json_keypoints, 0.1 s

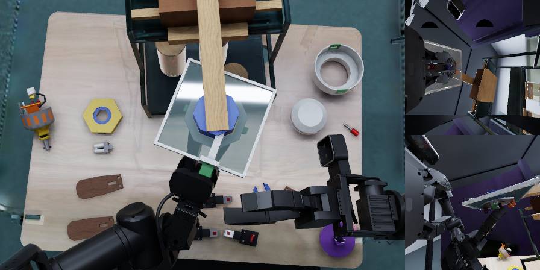R 213 9 402, -9 96 28, -19 26 -95, 83. L 376 39 353, 73 -25 63, 33 94 0, 18. Camera 167 53 1206, 20 1 -98, 6 -100 0
{"right": {"points": [223.5, -105.4, 368.5, 222.4, -4.0, 450.9, 202.8, 22.6, 353.2]}, "left": {"points": [288.1, 69.2, 276.7, 382.2, 56.7, 352.6, 369.5, 20.6, 352.7]}}

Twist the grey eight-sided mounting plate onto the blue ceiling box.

{"right": {"points": [225.1, -113.1, 371.0, 222.4, -7.9, 448.2, 207.1, 14.4, 349.1]}, "left": {"points": [288.1, 68.9, 276.6, 379.6, 49.6, 352.6, 372.1, 27.8, 352.7]}}
